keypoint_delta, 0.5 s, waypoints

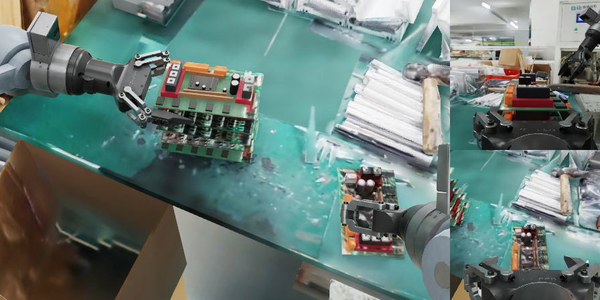R 212 608 299, 4 82 57, 100 0 -7, 103. L -40 613 484, 98 7 -20, -20 -2 -98, 89. Camera 710, 0 84 54, 100 0 0

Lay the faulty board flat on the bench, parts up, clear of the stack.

R500497499496499501505499500 L500500500504500523495499478
